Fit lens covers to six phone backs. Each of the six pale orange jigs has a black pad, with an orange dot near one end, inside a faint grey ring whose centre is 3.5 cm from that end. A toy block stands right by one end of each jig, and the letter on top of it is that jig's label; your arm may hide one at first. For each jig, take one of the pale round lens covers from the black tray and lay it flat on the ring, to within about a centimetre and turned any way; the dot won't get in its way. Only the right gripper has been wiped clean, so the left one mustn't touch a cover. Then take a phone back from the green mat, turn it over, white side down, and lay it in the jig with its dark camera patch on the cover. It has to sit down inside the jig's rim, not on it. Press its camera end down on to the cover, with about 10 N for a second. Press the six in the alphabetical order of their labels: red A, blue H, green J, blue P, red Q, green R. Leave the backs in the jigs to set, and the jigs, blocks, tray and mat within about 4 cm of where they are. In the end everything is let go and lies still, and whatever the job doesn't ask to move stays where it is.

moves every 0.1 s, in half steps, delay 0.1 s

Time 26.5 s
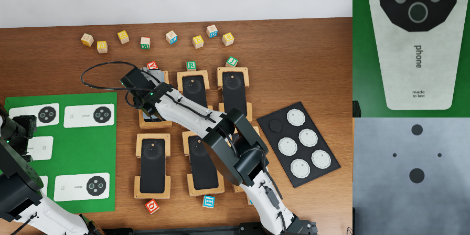C570 R484721355496584555600501506073 L392721311501600499498502600091

R507514493
R502506497
hold
hold
hold
R500500500500500500514
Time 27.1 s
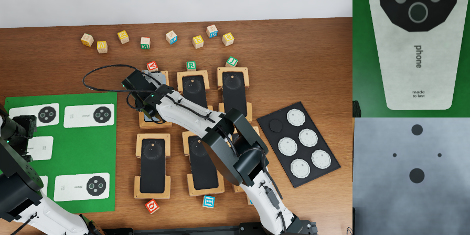C570 R485723353497585553600500506073 L392721311501600499497502600091

R500500500500500500507
hold
hold
hold
hold
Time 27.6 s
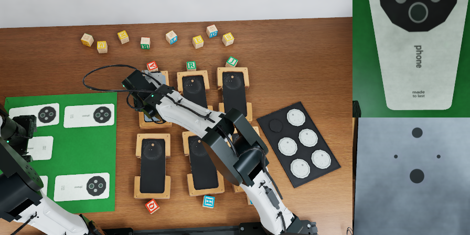C570 R485723353497585553600500506080 L392721311501600499497502600091

hold
R489500491500498500500
R479500484500494500500
R481500485
R489500491
R495500497
R495500497
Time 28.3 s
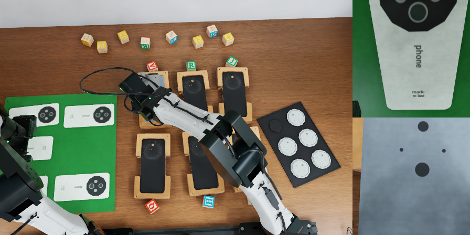C570 R483723352496584554600499508080 L392721311502600499497501600091

R495500497
R495500497
R495500497
R495500497
R495500497
R495500497
R495500497
R497500498
R495500497
R497500498
R497500498
R497500498
R497500498
R497500498
hold
R493464503504500505514
R490430508509500511514
R493432510509502511508
R500432514511504509500
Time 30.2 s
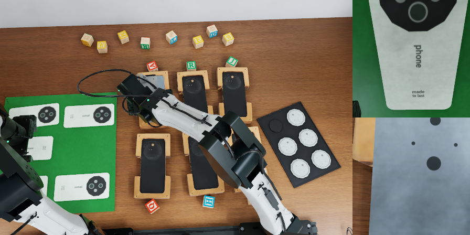C570 R482723350495584553600500510093 L392721311502600499497501600091

R500440529509504508500
R500446543509504508500
R501450556507504507481
R502456566506504506481
R498468575506504506467
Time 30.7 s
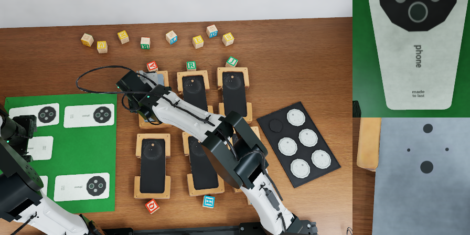C570 R482719353495584554600500509081 L392721311502600499497501600091

R501484570502502504476
R520504561498504496466
R530512563497506493477
R532510557499508494476
R530506546502508497486
